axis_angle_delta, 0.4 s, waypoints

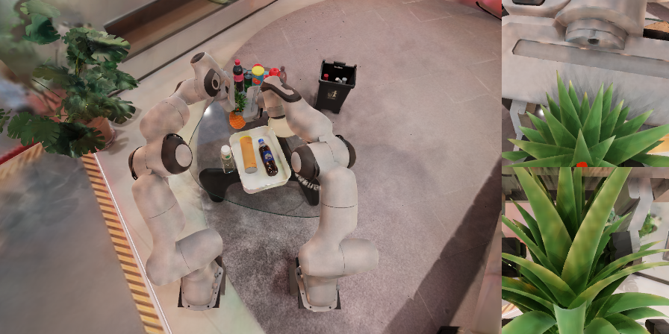R 730 96 261, 11 93 -34, 99 -12 0, 77. L 723 110 308, 4 -49 -87, -100 -7 -1, 45. Camera -172 32 1251, 49 0 -87, 1 -100 0

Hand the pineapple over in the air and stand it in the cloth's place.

right position: -0.2 0.0 0.0; rotation: 0.22 0.70 0.68 0.5; gripper: 7.8
left position: 0.2 -0.3 -0.2; rotation: -0.90 0.39 -0.21 1.0; gripper: 3.7
